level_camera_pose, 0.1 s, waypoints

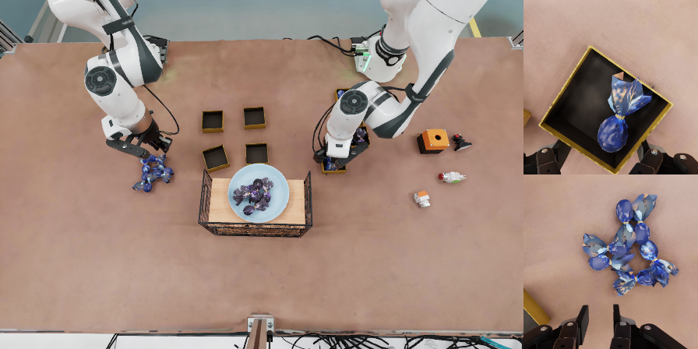R -365 818 405, 0 100 0, -94 0 33, 30. L 233 926 422, 1 100 2, -81 2 -59, 73. Camera 934, -2 94 35, 100 2 0
R409704351500600500406500533030 L558731356501600502419502441073

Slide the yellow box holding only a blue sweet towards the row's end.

R409705351500600500406500533029 L560729357500600500421500439073
